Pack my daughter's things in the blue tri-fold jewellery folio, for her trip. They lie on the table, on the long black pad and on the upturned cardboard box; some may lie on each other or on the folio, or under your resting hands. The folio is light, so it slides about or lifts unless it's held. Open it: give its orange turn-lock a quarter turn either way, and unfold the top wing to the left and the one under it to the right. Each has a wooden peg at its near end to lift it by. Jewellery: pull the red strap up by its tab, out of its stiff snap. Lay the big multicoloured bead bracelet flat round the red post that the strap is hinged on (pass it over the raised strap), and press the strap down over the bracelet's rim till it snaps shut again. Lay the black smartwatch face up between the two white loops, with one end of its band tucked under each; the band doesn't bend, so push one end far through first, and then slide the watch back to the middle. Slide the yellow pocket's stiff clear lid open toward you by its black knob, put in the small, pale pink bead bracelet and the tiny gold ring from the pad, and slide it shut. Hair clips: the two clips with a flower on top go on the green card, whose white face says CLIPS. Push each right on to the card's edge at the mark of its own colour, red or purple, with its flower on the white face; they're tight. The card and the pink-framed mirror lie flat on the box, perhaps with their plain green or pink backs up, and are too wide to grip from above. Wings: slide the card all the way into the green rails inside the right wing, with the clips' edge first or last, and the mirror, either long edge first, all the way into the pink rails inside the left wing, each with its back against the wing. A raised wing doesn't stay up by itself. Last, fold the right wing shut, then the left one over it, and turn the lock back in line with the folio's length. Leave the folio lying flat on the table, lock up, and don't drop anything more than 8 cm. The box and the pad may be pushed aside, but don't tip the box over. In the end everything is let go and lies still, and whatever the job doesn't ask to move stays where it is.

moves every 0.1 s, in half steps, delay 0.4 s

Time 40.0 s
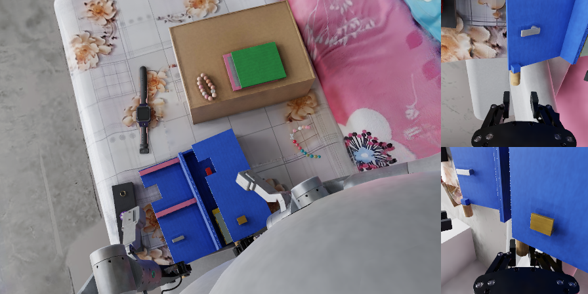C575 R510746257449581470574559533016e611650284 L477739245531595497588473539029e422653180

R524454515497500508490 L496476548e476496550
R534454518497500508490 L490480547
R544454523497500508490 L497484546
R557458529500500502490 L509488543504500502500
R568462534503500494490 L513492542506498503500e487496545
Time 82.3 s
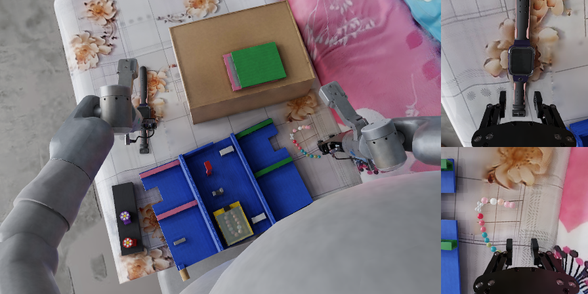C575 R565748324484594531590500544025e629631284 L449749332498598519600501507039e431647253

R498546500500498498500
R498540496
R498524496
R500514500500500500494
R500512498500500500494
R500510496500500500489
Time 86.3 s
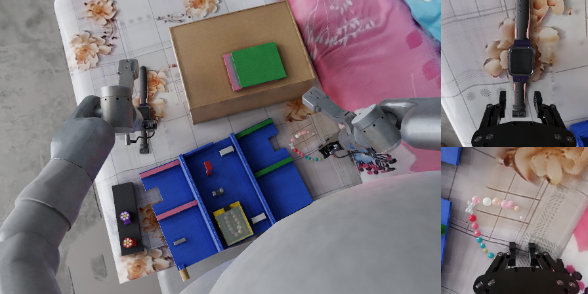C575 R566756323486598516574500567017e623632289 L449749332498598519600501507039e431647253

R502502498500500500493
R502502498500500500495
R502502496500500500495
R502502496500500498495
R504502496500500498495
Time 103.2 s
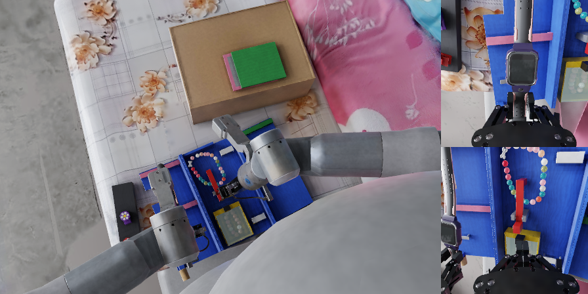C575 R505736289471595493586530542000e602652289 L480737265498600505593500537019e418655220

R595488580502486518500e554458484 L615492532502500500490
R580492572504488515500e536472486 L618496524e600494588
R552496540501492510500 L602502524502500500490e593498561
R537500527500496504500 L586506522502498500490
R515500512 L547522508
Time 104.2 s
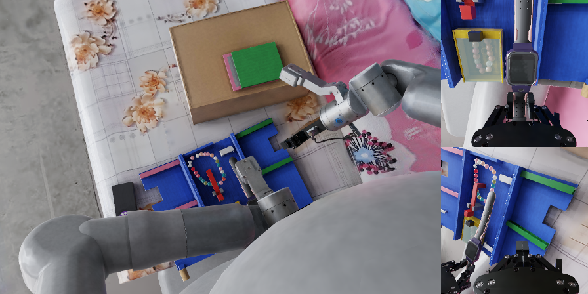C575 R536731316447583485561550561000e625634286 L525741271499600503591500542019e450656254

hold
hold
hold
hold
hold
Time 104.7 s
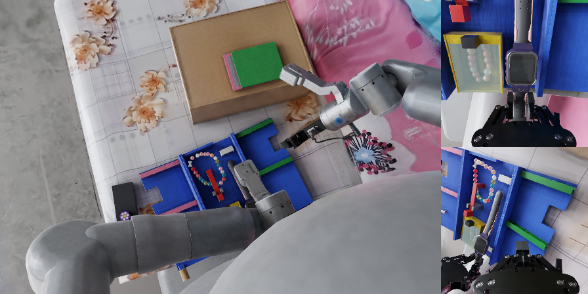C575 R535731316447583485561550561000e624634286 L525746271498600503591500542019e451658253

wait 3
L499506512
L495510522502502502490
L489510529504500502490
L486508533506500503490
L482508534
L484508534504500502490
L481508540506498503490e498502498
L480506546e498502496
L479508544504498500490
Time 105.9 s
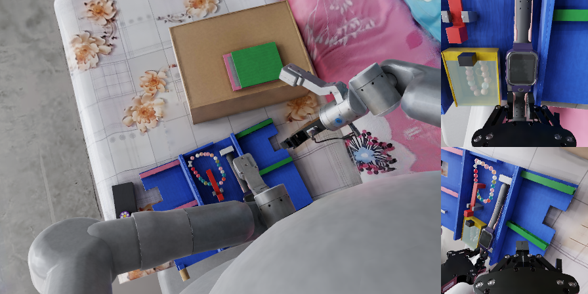C575 R535731316447583485561550561000e624634286 L522749277497600505591501541019e452657254

L477508546
L474508547504498502490
L476508550504498502490
L488510531509500505490
L495514511513498508490
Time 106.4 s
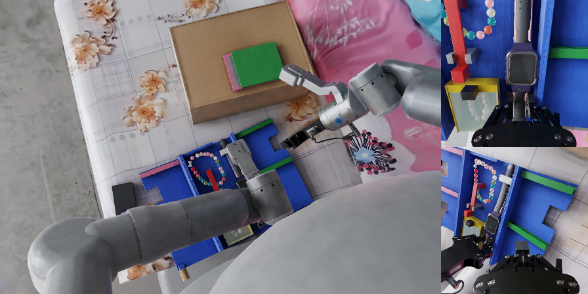C575 R535731316447583485561550561000e624634286 L519751286496600509591500541019e452657254

L502510496508500503490
L500504496
L503500488
L509500475
L514502465
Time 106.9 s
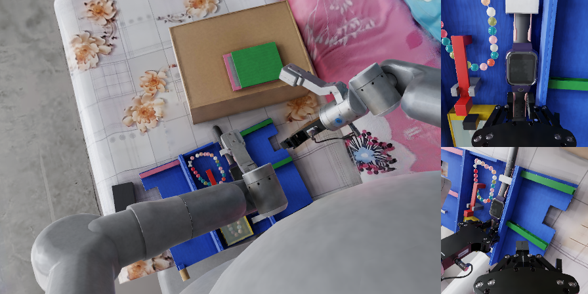C575 R535731316447583485561550561000e624634286 L515754293492598516591500541019e453657254

L512502467
L512500467
L514500467
L509500479498500500514
L503500492498500500506
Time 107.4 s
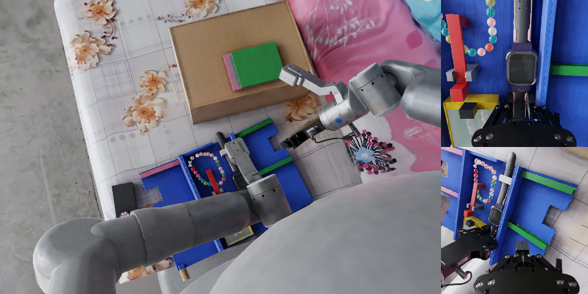C575 R535731316447583485561550561000e624634286 L518754287492598517591500541019e454658253

hold
hold
hold
hold
hold
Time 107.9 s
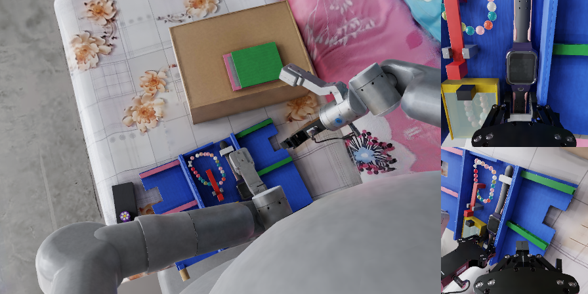C575 R535731316447583485561550561000e624634287 L519754283492598516591500541025e454659252

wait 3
R499494506504496498500 L500476500
R499488512509492495500 L500452500
R495474528517480490500 L500442504502502500500
R491462541524472485500 L495442505
R482450550530468485500 L476456499502518498511
R484450552532464484500 L457470493502532498511e435454519
R484452554530464483500 L433486486504542500508e422444515
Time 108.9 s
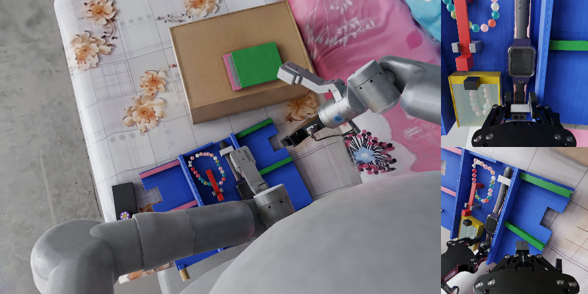C575 R536729318453587486559543569000e623633289 L519747283492598516591501541025e450656254

R479452558530464483500 L425488487506550501500
R476460568532464482500 L418492482502552500500
R471468577532464482500 L419492482502552500500
R465480589530466481500 L417492484504550500500
R460486600530466481500 L420494481504550500500
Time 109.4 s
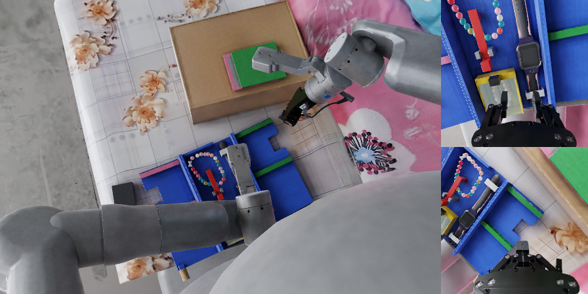C575 R534719331468595498539515591000e617628296 L511740280498598519599499516035e439648256

R457490606532464482500 L418492480502550500500
R455492608532464482500 L420492479502550500500
R458496604530466481500 L418492482504550500500
R458496602530468481500 L420492479502550502500e446452447
R469512577520478486500 L418492480502548502500e449460438
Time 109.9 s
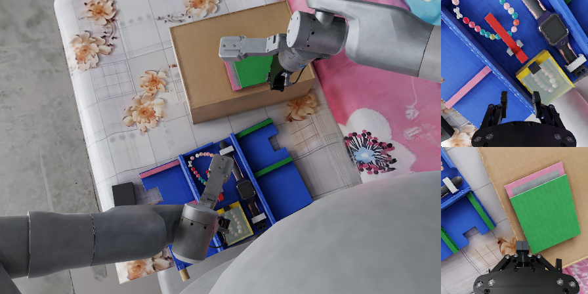C575 R526714353483597518507483598000e602621307 L493738275510598519594497466035e419633252

R478530550511488493500 L422492479502546498500
R493534527504496496500 L420492479502548500500
R499532510 L420492481502548500500e470458450
R500518502 L419492482502548500500e471468442
R500508498 L420494481502546500500
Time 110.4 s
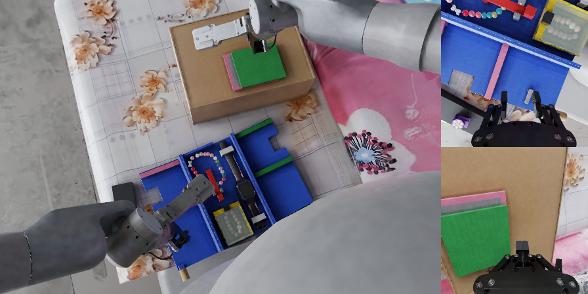C575 R515715379489592538477461589000e581618313 L472736269521597514563498422035e405618240

L422494481504548500500
L421492483502548502500e484480452
L445514488500530502500e490508467
L468534496502514500500
L489538489500508498500
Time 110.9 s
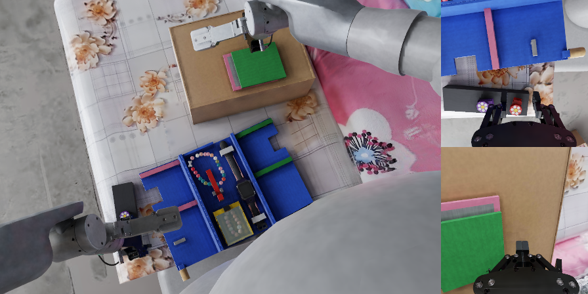C575 R515719380489592538476461589000e577620313 L454734263527596505518500402035e399609231

L497532494
L501518494e500526486
L502506496e496518481
L501502494
L498502496
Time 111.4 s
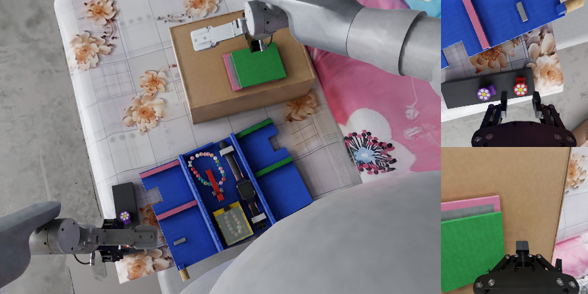C575 R515719380489592538476461589000e577621313 L445740262527596502502501400035e398610227

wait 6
R500512500
R502524500
R502530496
R502530496500498498500
R500524498
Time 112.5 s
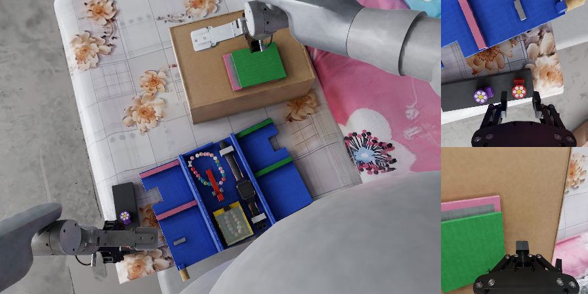C575 R515720380489592538476461589000e576621312 L446741262527596502502501400035e398613226

R500518498
R505510489
R509504477
R511502473
R511500473
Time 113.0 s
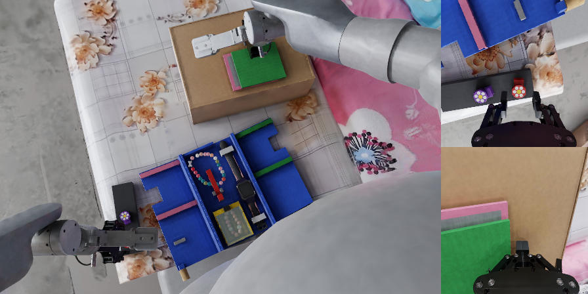C575 R515726380489592538475461589000e575624312 L446741262527596502502501400035e398613226

R510496485
R512494499
R513492508
R513490510
R511492495
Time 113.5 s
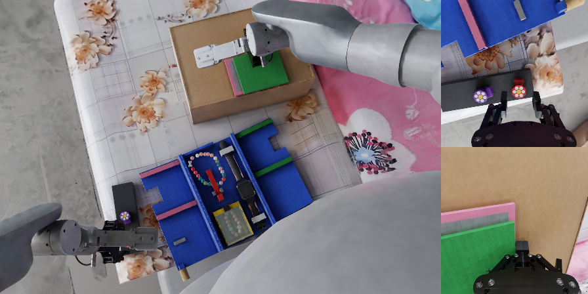C575 R517727374489592538475461588000e579624312 L446741262527596502502501400035e398613226

R510496481
R511498475
R511498475
R511498473
R509498473e529508493
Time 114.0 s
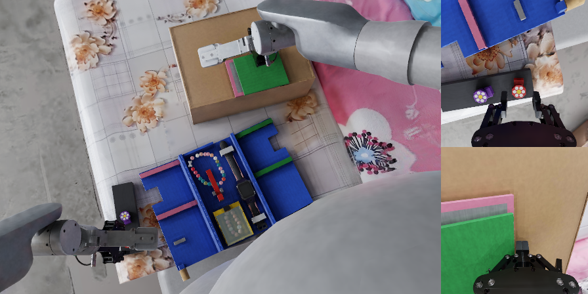C575 R519726374490592538475461588000e581623312 L446741262527596502502501400035e398613226

R506500485e519508494
R503502492
hold
hold
R504500500
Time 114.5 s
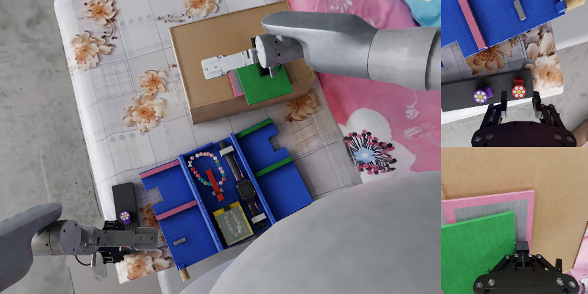C575 R521725367489592538475461588000e588623311 L446741262527596502502501400035e398613226

R504500500
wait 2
R499472508507498505500
R496446516517498508500
R507444495531496514540
R514456463538492517540
R529476427540490517540
R530480415544490519522
R535488405542492521509
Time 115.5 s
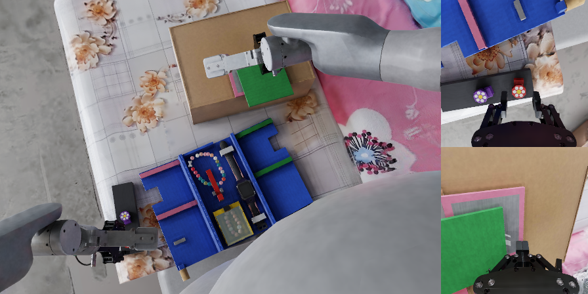C575 R520718369485587547476451584005e593623309 L446741262527596502502501400035e398613226

R537488408542492519500
R537502412540492517500
R532516417540490519500e534558430
R523556442533492514500e503570440
R520588466525496509500
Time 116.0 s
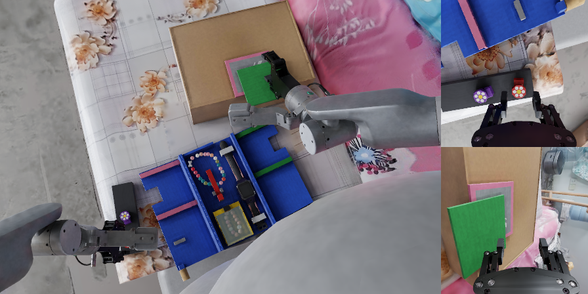C575 R526708353466554577483416551049e614631297 L446741262527596502502501400035e398613226

R504570480517498506500
R502548486508498503500
R498518496
R500506500
hold
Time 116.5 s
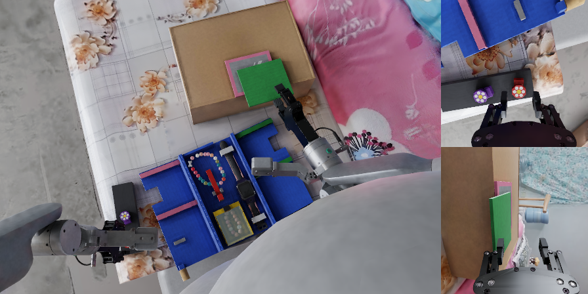C575 R532718339455519587493402518049e617646283 L446741262527596502502501400035e398613226

hold
R496500500
R496500500
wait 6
R492502515
R484506530500502500500
R481504542502504502500
R479504540
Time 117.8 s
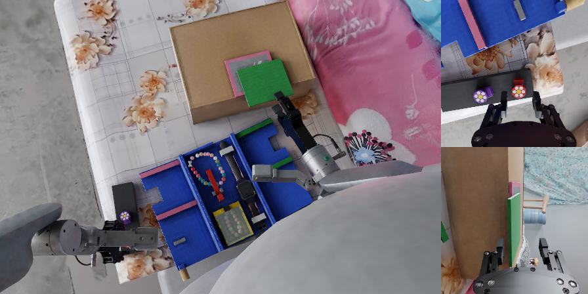C575 R532720339454517587494402517049e614650282 L446741262527596502502501400035e398613226

R489504525500502500460
R497500510500502500460
R500500502500502500463
R500500502500500500482
hold
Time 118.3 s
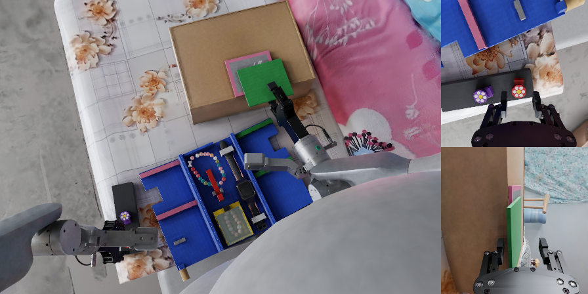C575 R528722346455517588495401516038e610652283 L446741262527596502502501400035e398613226

hold
hold
R505486493
R508470483
R510446467496502502497
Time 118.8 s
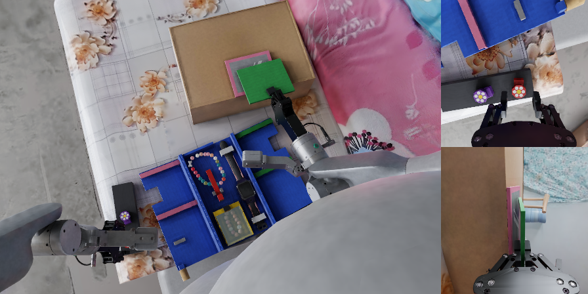C575 R527722347456516588496401516005e611651284 L446741262527596501502501400035e398613226

R509428455491502505497
R497450459476506519497
R487480470463508528497
R479490471460508532497
R481494472458510531497e521500476
R479496471458510531497e519502474
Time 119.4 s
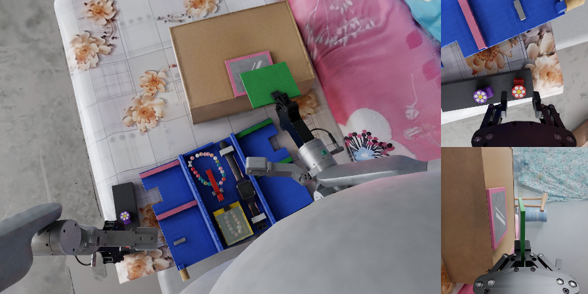C575 R528710338457522587502403526005e618646282 L446741262527596502502501400035e398613226

R481498470458512533497
R479496471458510533497
R477496471458510531497
R479496473458510531497
R477498471458508533497
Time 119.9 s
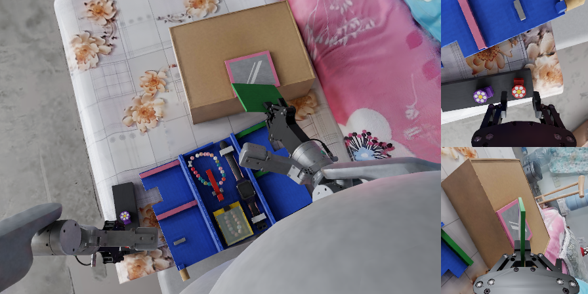C575 R522709331454542578532426559005e623645279 L446741262527596501502501400035e398613226

R481500474458510531497
R481500474458510531497
R477502473460510532497
R479506473458510529497e509506479
R479508471458510531497e507508477
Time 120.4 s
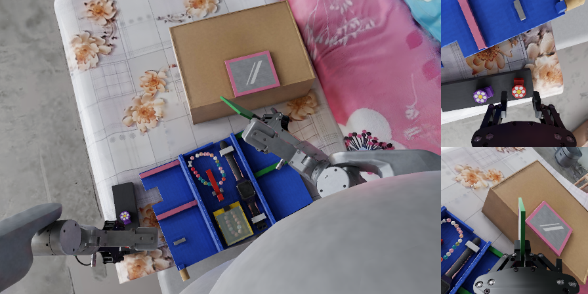C575 R517709323446555564553463576005e626644276 L446741262527596501502501400035e398613226

R479508473458510533497
R479512471458510531497
R481512476458510529497
R477514471456510531497
R477514473458510531497
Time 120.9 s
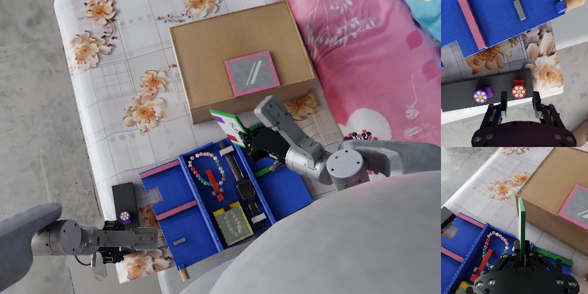C575 R509710315432559544564518575004e628644272 L446741262527596501502501400035e398613226

R477518471458510531497
R479520471458510531497
R479520471458510531497e485532470
R477520471456510531497e482534468
R477520469456510531497
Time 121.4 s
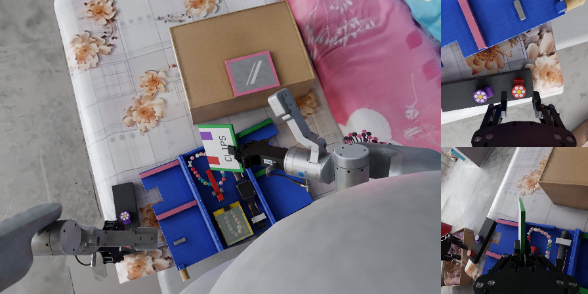C575 R503713308419551529558562552004e627648268 L446741262527596501502501400035e398613226

R477520471458510529497
R481518476463508526497
R482514480469506523497
R489510487480506514497
R493506491487504509497
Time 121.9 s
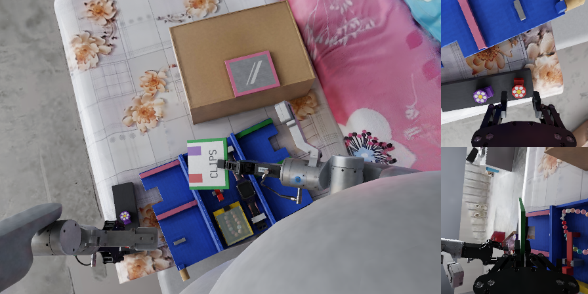C575 R497717300408534519538591517005e623654263 L446741262527596501502501400035e398613226

R496502496493502505497
hold
hold
hold
L500522500498496502500
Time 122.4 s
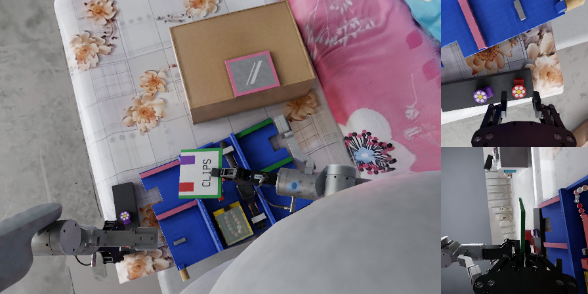C575 R495720297405526518527596500005e619659260 L446741262527596501502501400035e398613226

L500544502498492502500
L504538502e506540497
L504526498e502536482
L502514496500498500465
L500504496500500500465
L502500502500500500478
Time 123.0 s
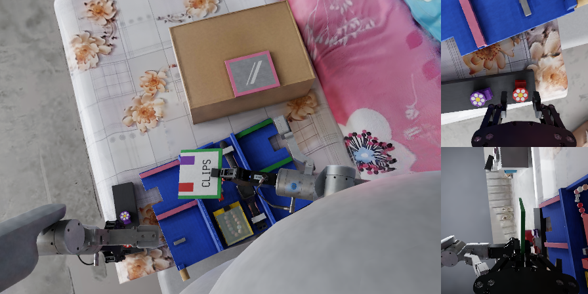C575 R495720297405526518526596500005e619659260 L445747262526597501505500400035e399616227

L502500502500500500480
L502498502500500500480
L502498502500500500480
L502480502
L502462502
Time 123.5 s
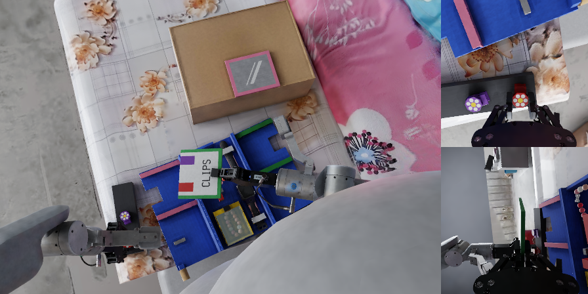C575 R495720297405526518526596500005e619659260 L445749261526597501506500400021e399619225

L513442530501502494490
L528428554502504486490e494486483
L548434592505506478490e503502510
L560450608505506474490
L563460612503508474490
L564460608503508474490
L566468570504504486490
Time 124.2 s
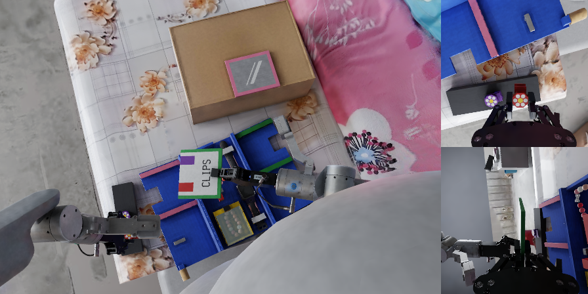C575 R495720297405526518526596500005e619659260 L450736268533594500503498400021e398616224

L567476528500502496490
L546484505
L517492506e502506498
L502498504e499506494
hold
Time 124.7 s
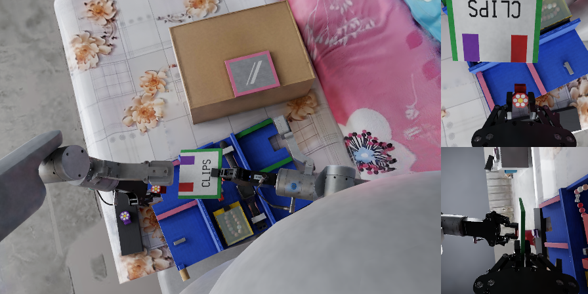C575 R495720297405526518526596500005e619659260 L466727290549587499499500400021e403619236

hold
hold
hold
hold
hold
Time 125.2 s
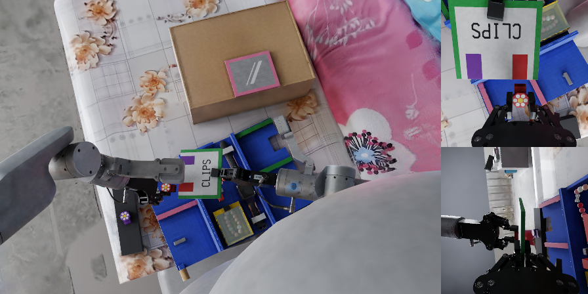C575 R495720297405526518526596500005e619659260 L470726291550587499498500400021e404620237

L504498500
L508496501502498498490
L514494502
L514494498
L518494500
L520494500
L522494501
L524492501
L524492501
L524492501
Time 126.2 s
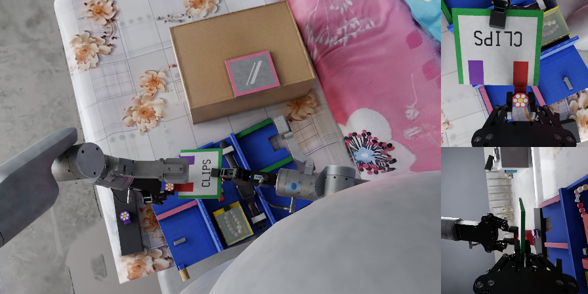C575 R495720297405526518526596500005e619659260 L473724291551586500499501400021e404620238

L526492501
L526492501
L518494500
L512494499
L512494499
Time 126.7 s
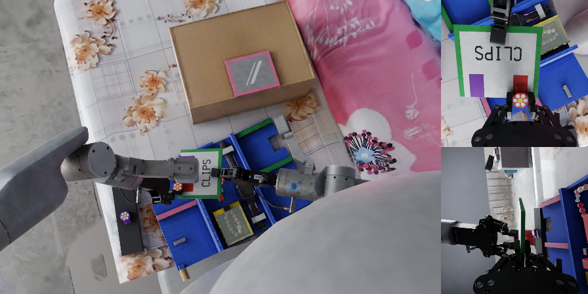C575 R495720297405526518526597500005e619659260 L477723291550586500499500400021e404620239

L512494499
L512494499
L510494499
L510494499
L510494499
L510494499
L510494499
L510494499
L510494499
L510494499
L510494499500502498516
L510494499500502498516
L508496499500502498513
L496502502
L494502501
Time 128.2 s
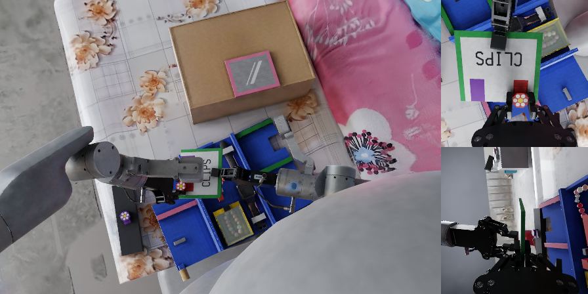C575 R495720297405526518526596500004e619659260 L479723291550587500499500400023e405621240

L494502501
L494504501
L480494502
L464484502
L431504506
L405530505
L404544495501510508500
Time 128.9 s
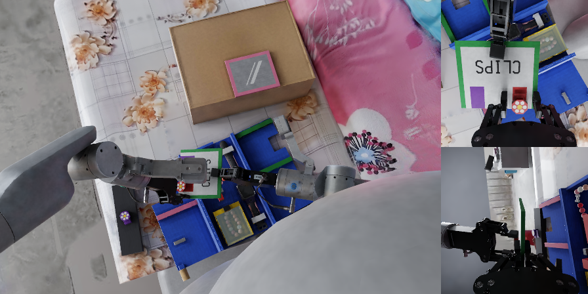C575 R495720297405526518526597500005e619659260 L480722290552586499498500400035e405620239

L421544485501524510500
L446530482503540510500
L456522479507548513500
L462514479509550513500e507502511
L460514479507548513500e505502509
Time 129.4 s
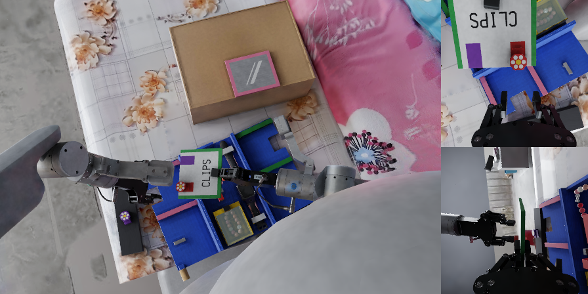C575 R495720297405526518526597500005e619659260 L462726290550587496487502401035e403619236

L464514482507548511500
L462514479507550513500
L460512479507550513500
L462512479507550511500
L464512480507550511500
